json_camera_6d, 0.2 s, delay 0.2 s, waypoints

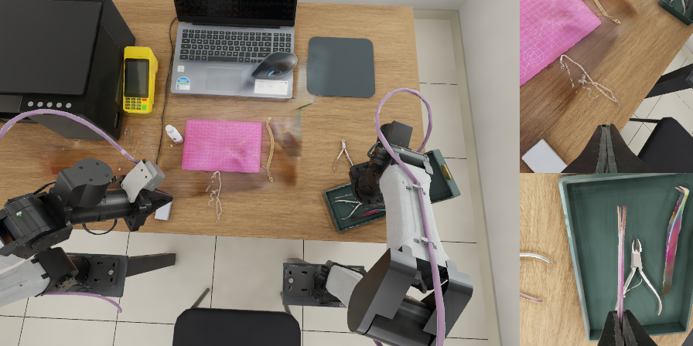R 255 46 741, 8 26 96, 24 93 -27, 3. L -205 56 643, 67 -3 74, 59 63 -51, 0. Camera 808, 0 -23 -97
{"right": {"position": [0.255, 0.046, 0.741], "rotation": [0.967, -0.256, -0.009, 0.244, 0.932, -0.268], "gripper": 0.003}, "left": {"position": [-0.205, 0.056, 0.643], "rotation": [0.451, -0.780, -0.434, 0.592, 0.626, -0.507], "gripper": 0.000}}

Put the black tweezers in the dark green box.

{"right": {"position": [0.261, 0.030, 0.738], "rotation": [0.952, -0.305, -0.017, 0.294, 0.929, -0.225], "gripper": 0.000}, "left": {"position": [-0.205, 0.057, 0.642], "rotation": [0.453, -0.781, -0.430, 0.593, 0.624, -0.509], "gripper": 0.001}}
